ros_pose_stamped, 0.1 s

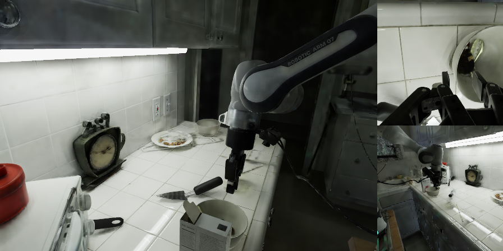R 511 -15 111, -1 25 -97, -1 97 25, 36. Camera 382 536 492, 42 -84 -34, -89 -45 2
pose: {position: {x: 0.5115, y: -0.0149, z: 0.1107}, orientation: {x: 0.005, y: -0.992, z: -0.127, w: 0.004}}
gripper: {position: 0.0362}

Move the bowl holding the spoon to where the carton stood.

pose: {position: {x: 0.5190, y: -0.0157, z: 0.1092}, orientation: {x: 0.013, y: -0.991, z: -0.130, w: 0.003}}
gripper: {position: 0.0370}
